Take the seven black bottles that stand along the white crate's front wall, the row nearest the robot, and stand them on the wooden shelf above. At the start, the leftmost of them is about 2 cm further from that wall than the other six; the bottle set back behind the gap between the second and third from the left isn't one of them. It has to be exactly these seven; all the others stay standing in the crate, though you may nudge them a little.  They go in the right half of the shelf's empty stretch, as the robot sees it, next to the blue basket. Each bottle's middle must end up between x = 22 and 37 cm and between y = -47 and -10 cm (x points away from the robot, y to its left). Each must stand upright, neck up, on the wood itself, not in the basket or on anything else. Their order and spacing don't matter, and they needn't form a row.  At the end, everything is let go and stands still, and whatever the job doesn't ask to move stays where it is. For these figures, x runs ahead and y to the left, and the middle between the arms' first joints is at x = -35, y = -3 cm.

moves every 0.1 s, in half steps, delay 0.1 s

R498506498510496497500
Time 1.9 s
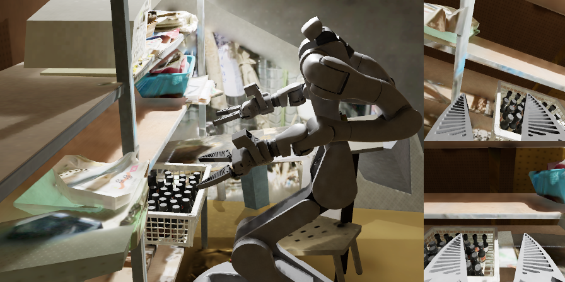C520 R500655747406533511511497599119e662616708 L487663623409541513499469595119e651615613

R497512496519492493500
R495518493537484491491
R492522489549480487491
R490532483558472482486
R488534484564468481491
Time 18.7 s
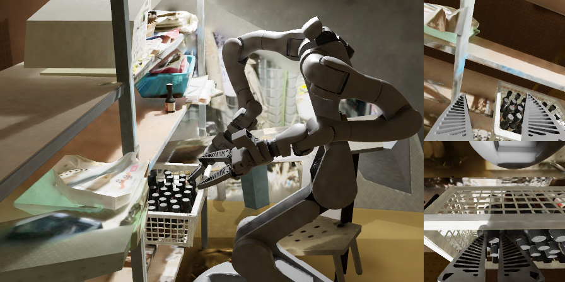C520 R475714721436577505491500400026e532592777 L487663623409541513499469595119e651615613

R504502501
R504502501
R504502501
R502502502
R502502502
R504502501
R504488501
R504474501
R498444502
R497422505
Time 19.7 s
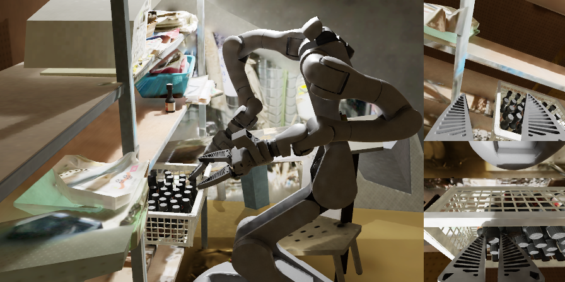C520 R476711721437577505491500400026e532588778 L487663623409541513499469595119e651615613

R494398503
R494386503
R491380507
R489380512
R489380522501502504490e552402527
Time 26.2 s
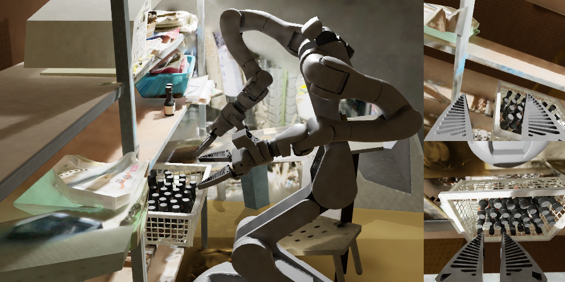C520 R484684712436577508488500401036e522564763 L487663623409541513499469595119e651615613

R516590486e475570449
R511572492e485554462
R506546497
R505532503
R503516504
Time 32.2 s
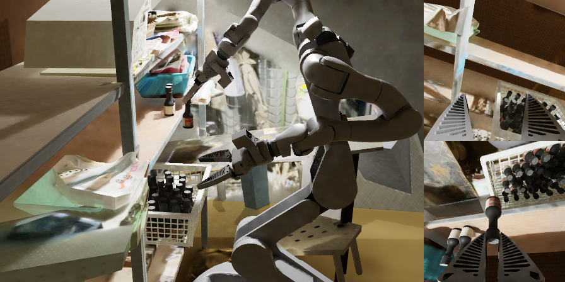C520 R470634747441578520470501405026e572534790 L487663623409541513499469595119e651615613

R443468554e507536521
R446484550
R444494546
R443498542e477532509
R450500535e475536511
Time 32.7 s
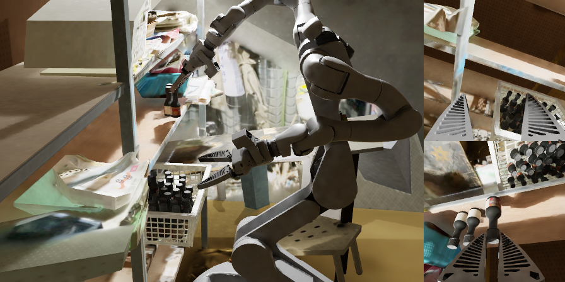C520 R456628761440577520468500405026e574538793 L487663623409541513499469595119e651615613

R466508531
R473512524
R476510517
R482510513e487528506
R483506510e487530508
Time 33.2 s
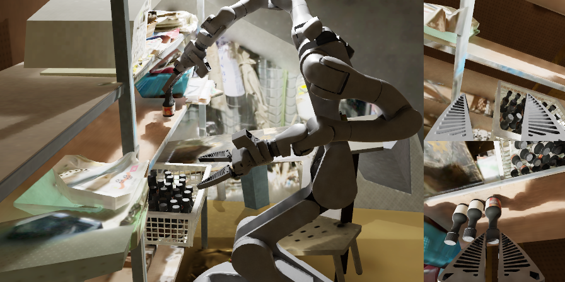C520 R448630767440577520468500405026e570543794 L487663623409541513499469595119e651615613

R491512511
R495510507
R496508503
R494506501
R496508501e495522507
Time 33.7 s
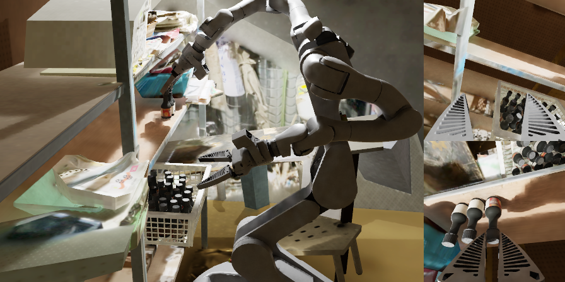C520 R447633768440578520468500405026e569547795 L487663623409541513499469595119e651615613

R498508500e495524507
R502508502
hold
hold
hold
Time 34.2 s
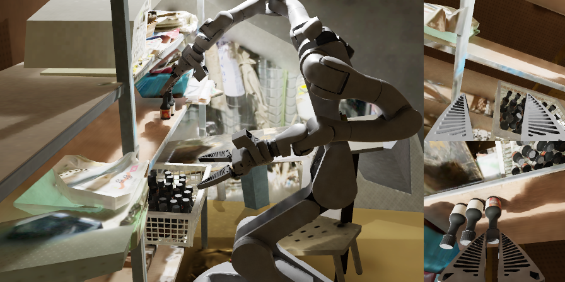C520 R446634768440577520468500405026e568550796 L487663623409541513499469595119e651615613

R500500500502500500514
R500500500502500500513
R500500500500500500510
R498496500
R498496500
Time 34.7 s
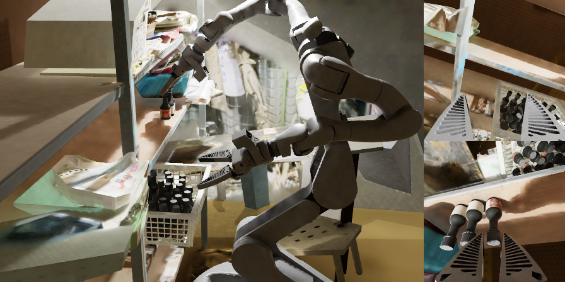C520 R447635768440578520468500405036e568550796 L487663623409541513499469595119e651615613

R498496500
R511496494
R525496491
R548496481
R565494473
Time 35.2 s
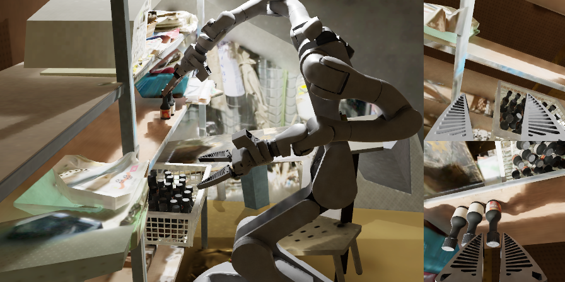C520 R450634767440578520469501405036e570551797 L487663623409541513499469595119e651615613

R582494447
R589494425
R580520406
R569546400
R553574400
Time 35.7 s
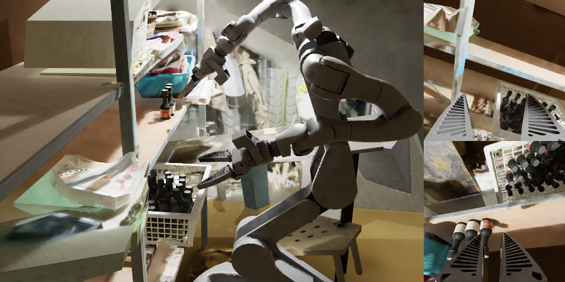C520 R469635751439576520468500405036e573553797 L487663623409541513499469595119e651615613

R543590401e364450438
R537604402503494494500e350462419
R533606403503488494500
R531606403501484496500
R534606405501482496500e374528388
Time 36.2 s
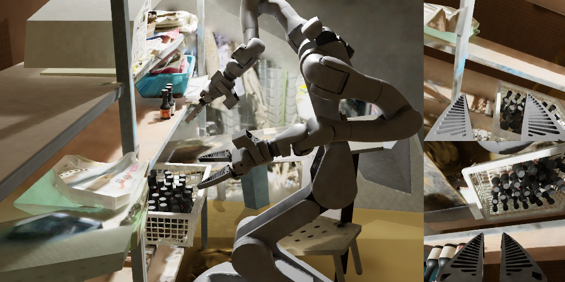C520 R475654726438576518473500404036e543547781 L487663623409541513499469595119e651615613

R532606405501482496500e384534374
R526604410502482498500
R525614418502482498500
R525622434501484496500e438582387
R522618455501490496500e457580405
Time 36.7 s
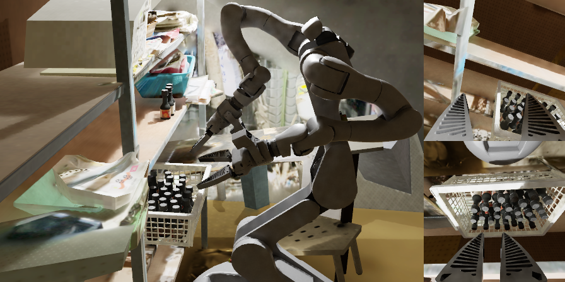C520 R480679704436577508487500401036e519560756 L487663623409541513499469595119e651615613

R518606467502494498500
R514588484
R513572490
R508548497
R506532497
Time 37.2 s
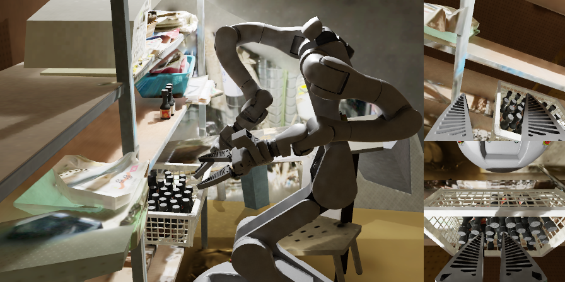C520 R483700698437577507491501400036e514576742 L487663623409541513499469595119e651615613

R502516498
R500508500
hold
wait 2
R480518505
R466532505
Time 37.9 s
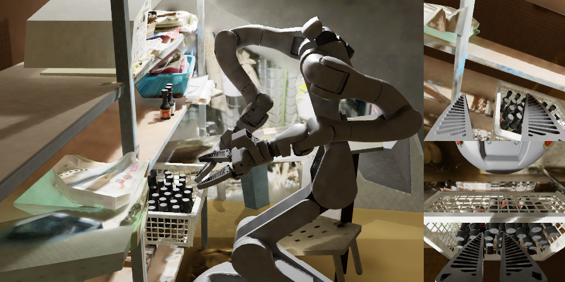C520 R483703698437577506491501400036e513579741 L487663623409541513499469595119e651615613

R465536509500500500500
R475530511
R485526510500502500494
R491524509502502500494
R493522507
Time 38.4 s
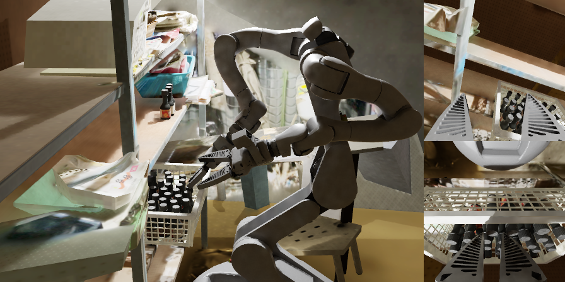C520 R476709698436577505491500400032e514584744 L487663623409541513499469595119e651615613

R495520505
R497518506
R499516508e504514514
R499514506e504514516
R499514506
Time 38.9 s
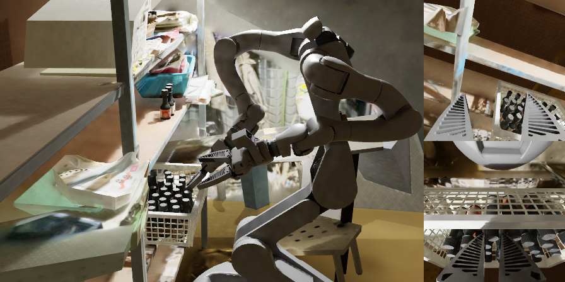C520 R474713699436577506492501400030e515587745 L487663623409541513499469595119e651615613

R496510503
R498506502500500500484
R500502500500500500484
R502502500500500498488
R502502500500500498489
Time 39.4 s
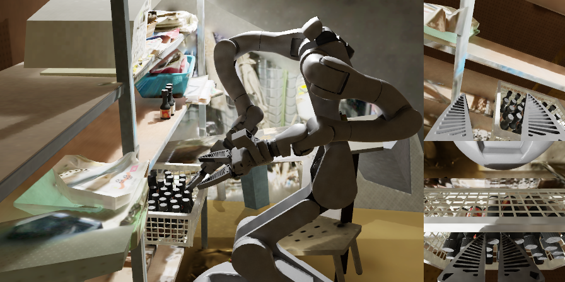C520 R473715699436577506491501400026e515589746 L487663623409541513499469595119e651615613

R502502500500500500490
R502502500500500500490
hold
hold
hold
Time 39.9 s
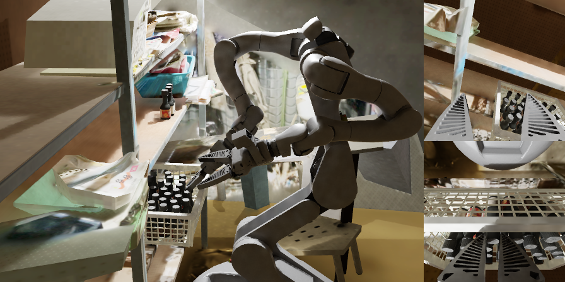C520 R473715699436577506491501400026e515588746 L487663623409541513499469595119e651615613

hold
R500488502
R500474502
R498442500
R497420505
R495394505
R493378507
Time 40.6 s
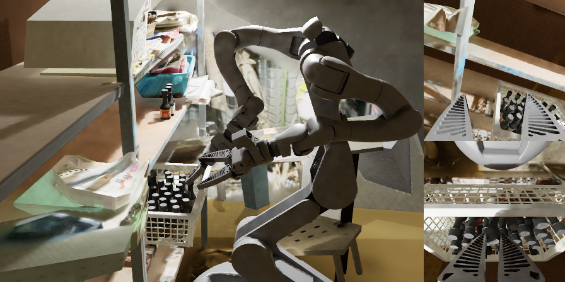C520 R475704698437578506492500400026e515579749 L487663623409541513499469595119e651615613

R490370514
R489370520
R488372534500504502490e547380550
R486374546500506502490e562382556
R481376555499508504490
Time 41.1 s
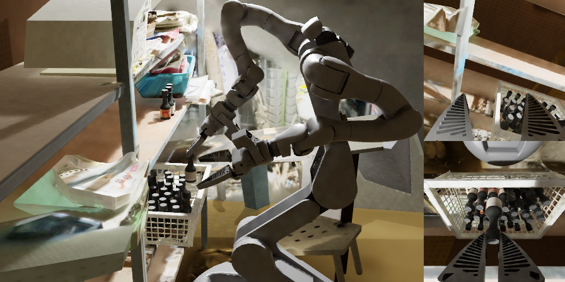C520 R475675703438578507490501400026e523554759 L487663623409541513499469595119e651615613

R480382563499512504490
R484388573498514502490
R484390575498514502490
R482392579499514504490e614444563
R482394577501512504490e614454553
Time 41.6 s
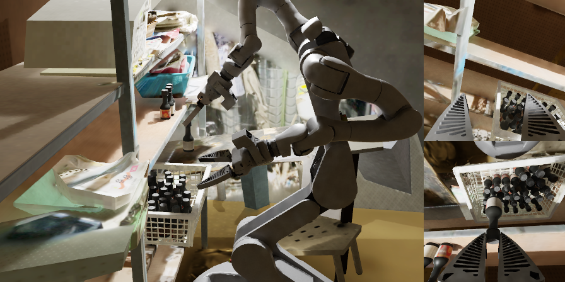C520 R472650720439578513480501402026e545536776 L487663623409541513499469595119e651615613

R468398579501510504490
R459404584499510504490
R449432573499506504490
R445458558
R445474554
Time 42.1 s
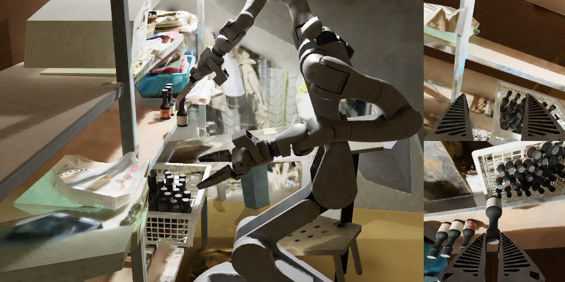C520 R464631739440578517474501403026e566532787 L487663623409541513499469595119e651615613

R460480536
R458488534
R449496537
R449502541e483526510
R460504534e483528510
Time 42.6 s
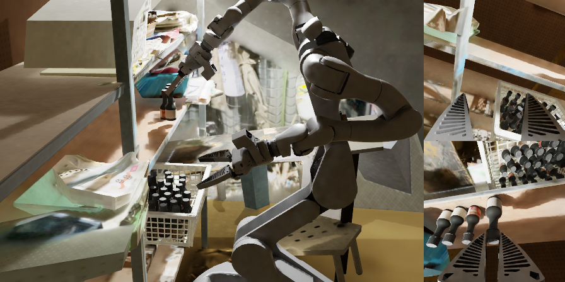C520 R453628749439577517474500403026e567534788 L487663623409541513499469595119e651615613

R477504521
R480508515
R480508513
R482508513
R485508512
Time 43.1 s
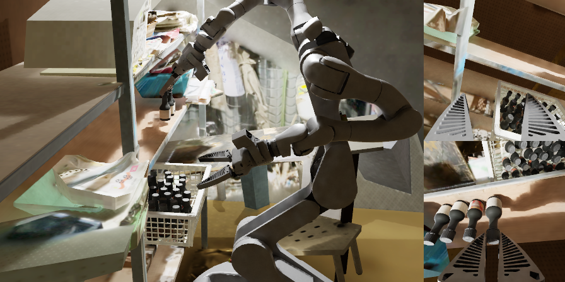C520 R447630754439577517474500404026e564538789 L487663623409541513499469595119e651615613

R487508510
R493508507e493516505
R497510505e495518507
R499512504
R498510502
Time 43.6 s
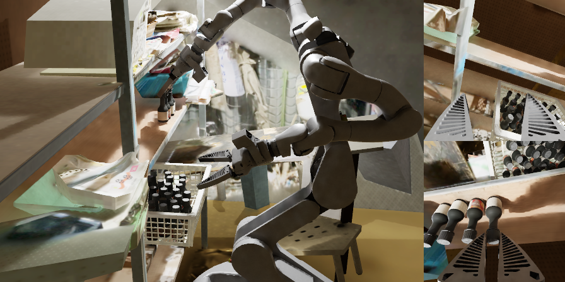C520 R445633755439577517474500403026e563540790 L487663623409541513499469595119e651615613

R498506500
hold
hold
hold
hold
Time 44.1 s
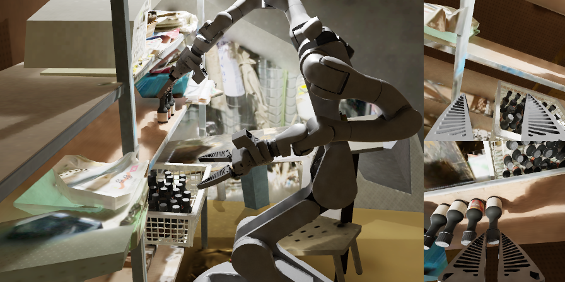C520 R444634755439577517474500404026e562541790 L487663623409541513499469595119e651615613

R502502500500500500514
R502502500500500500512
R500502502500500500509
hold
hold
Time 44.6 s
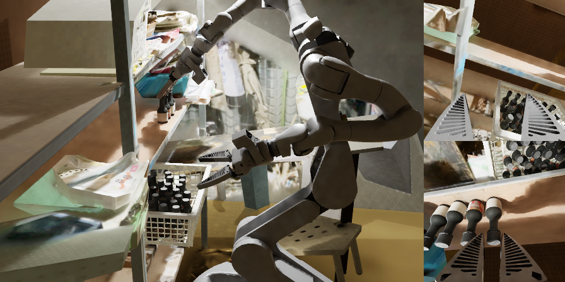C520 R445634755439577517474500403035e563541791 L487663623409541513499469595119e651615613

hold
R512498498
R527496492
R550492483
R566488477
R585492456
R599494438e528518514
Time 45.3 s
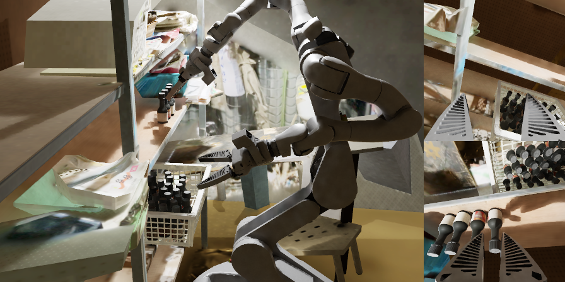C520 R456635752439578517474501404035e567541792 L487663623409541513499469595119e651615613

R586520418e481504496
R566544404
R549574401
R539588400e355480413
R535600400501494494500e350492393
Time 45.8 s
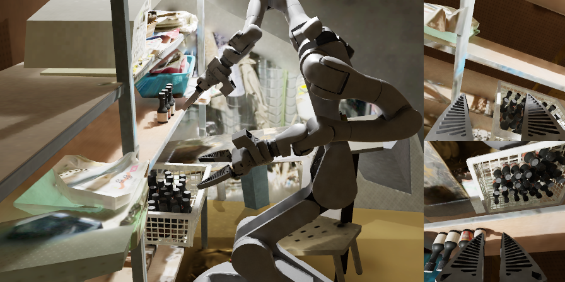C520 R472642731437576517473499404035e556542787 L487663623409541513499469595119e651615613

R531600399503488494500
R529598399501486496500
R527596399502484498500
R527598401502482498500e412548369
R525598402502482498500e427552367
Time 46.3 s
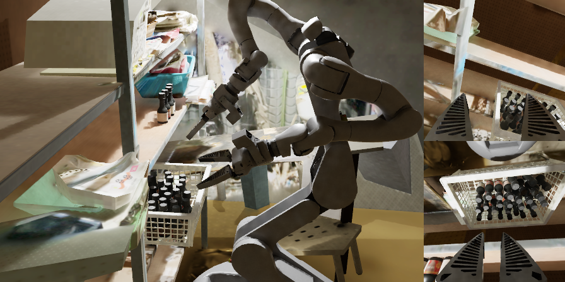C520 R477664706437577511482500402035e526549761 L487663623409541513499469595119e651615613

R521604414502484498500
R522616426500486498500
R521614445500488498500
R521606459500492498500
R515584476
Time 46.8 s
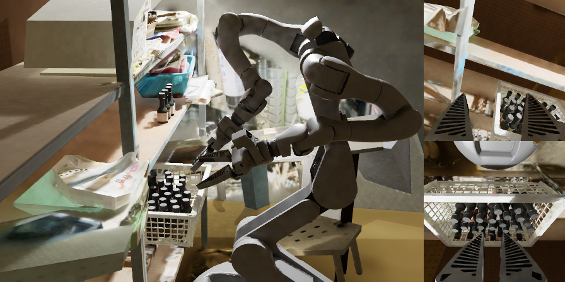C520 R480689689436577505493501400035e514566737 L487663623409541513499469595119e651615613

R512568484
R507546491
R505530493
R503514495
R501504496
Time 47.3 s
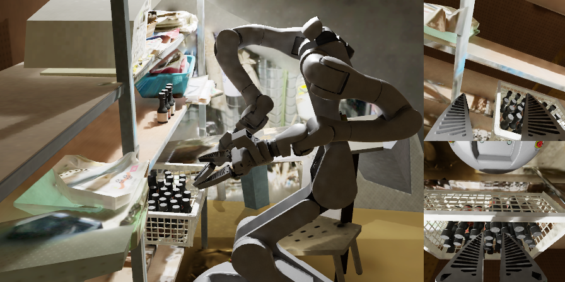C520 R482702687437577504494501400035e513578732 L487663623409541513499469595119e651615613

R499500496
R499500496
R499500496
R499500496
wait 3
R480516499
R464530499
R464534505
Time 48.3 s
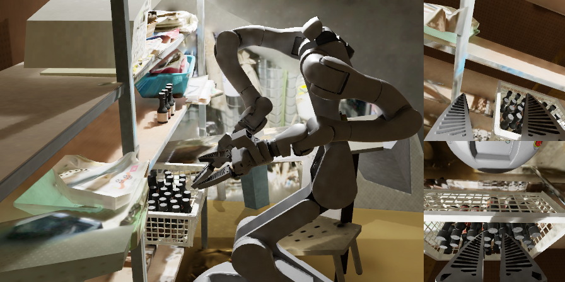C520 R480704686436577503495500400035e513580732 L487663623409541513499469595119e651615613

R475530505
R483528508502500500495
R489526510502500500495e502526518
R495522505e502526518
R497520508
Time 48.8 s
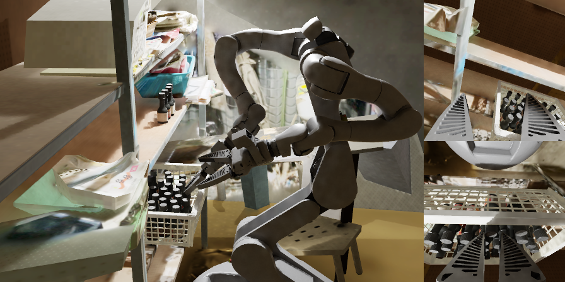C520 R473710685435576503495500400030e513585735 L487663623409541513499469595119e651615613

R505522507
R511524507503500494500
R511526507503498494500
R500500500500500500500
R500500500
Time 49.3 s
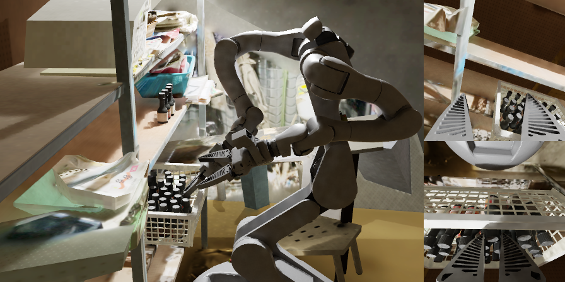C520 R472713686436577503495500400030e514587736 L487663623409541513499469595119e651615613

hold
hold
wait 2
R501506504
R499510504502500498500
R499510504
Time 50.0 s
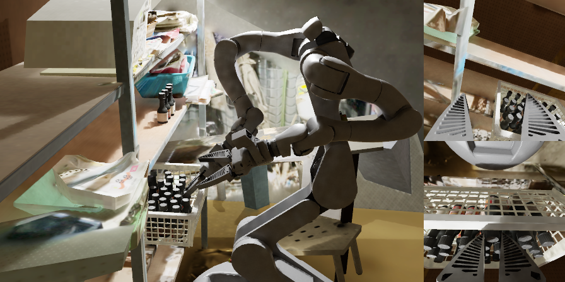C520 R472714686436577503495500400030e514588736 L487663623409541513499469595119e651615613

R500506502500502498484
R502504502500502498484
R502502502502502498488
R502502502502500500490
R504502501500500500490
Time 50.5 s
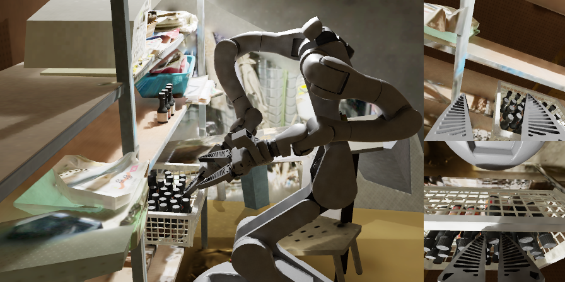C520 R472714686437577504495501400025e514588737 L487663623409541513499469595119e651615613

R505502503500500500490
R503502504
R502502502
R502502502
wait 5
R502488502
R502474502
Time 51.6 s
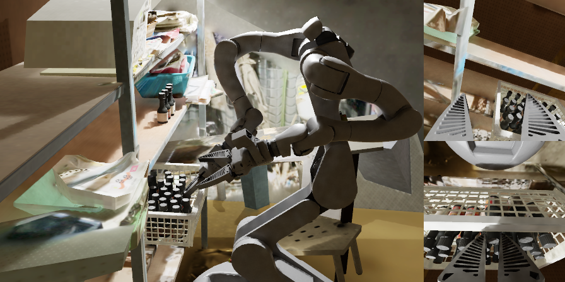C520 R472714686437577504495501400025e514587736 L487663623409541513499469595119e651615613

R498442500
R492418501
R490392501
R490376503
R487370510
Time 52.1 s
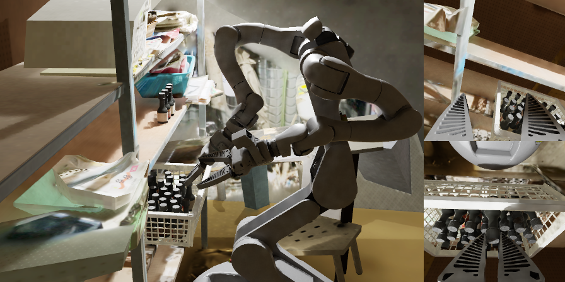C520 R474698686438578503496501400025e514574740 L487663623409541513499469595119e651615613

R486370518
R484372532500504502490
R484374543500508502490e548388556
R481378557500510502490e559392563
R478378560499508504490
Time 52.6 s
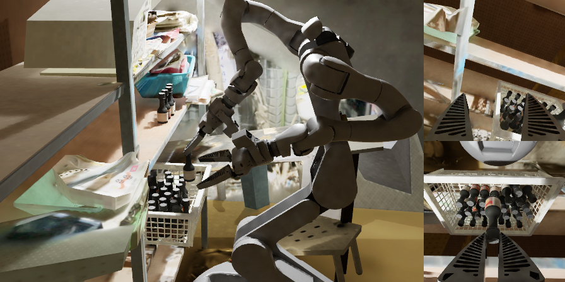C520 R473669693439579506492502400025e521550752 L487663623409541513499469595119e651615613

R477384570499510504490
R479388571499512504490
R480392575499514504490
R480392579499514504490
R469400583499510504490e605460562
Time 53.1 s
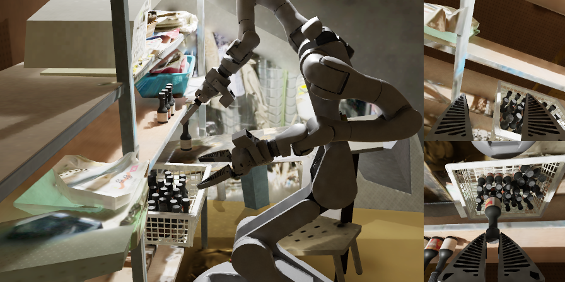C520 R470645711439578511484502401025e541534770 L487663623409541513499469595119e651615613

R457404585499508504490e600470555
R445428570499506504490
R441454556
R440472550
R458478534
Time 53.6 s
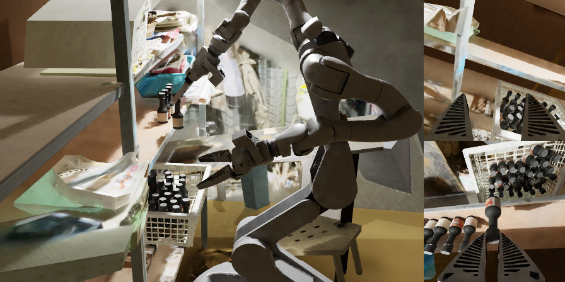C520 R460630729440578514478501402025e557530782 L487663623409541513499469595119e651615613

R454486532
R445494538
R445498540
R456500532
R472498520
